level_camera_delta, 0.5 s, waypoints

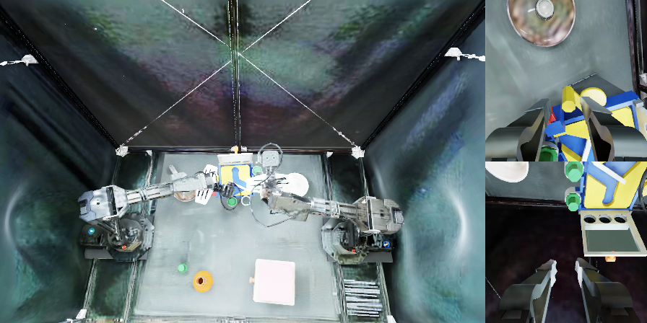R 76 894 360, -4 72 69, -100 0 -5, 21. L -156 1080 381, -1 96 27, 29 -25 92, 33. Camera 1241, -1 91 41, 100 1 0

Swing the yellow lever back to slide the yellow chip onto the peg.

R500500500500500500501 L500499503501500500472
